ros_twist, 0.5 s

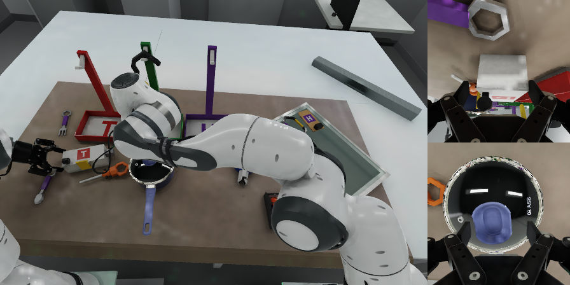R 415 204 146, -1 -1 -100, 10 -100 1, 76. L 431 568 50, 20 -68 -70, 95 31 -3, 88. Camera 5 0 851, 57 -2 -82, 4 -100 5

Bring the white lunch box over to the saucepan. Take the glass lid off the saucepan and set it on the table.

right_twist: {linear: {x: 0.000, y: 0.000, z: -0.011}, angular: {x: 0.00, y: 0.00, z: 0.00}}
right_gripper: {position: 0.076}
left_twist: {linear: {x: 0.003, y: -0.007, z: -0.008}, angular: {x: 0.00, y: 0.01, z: -0.01}}
left_gripper: {position: 0.088}
